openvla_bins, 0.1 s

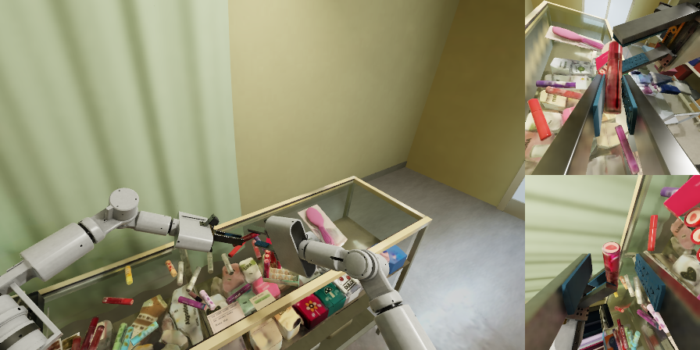R -20 183 745, -68 0 73, 34 89 31, 44. L -74 192 745, 89 27 37, 32 21 -92, 15. Base. Camera 697, 1 -86 -50

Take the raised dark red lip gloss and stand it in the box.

128 128 128 128 128 128 113 128 128 128 128 128 128 1 128 128 128
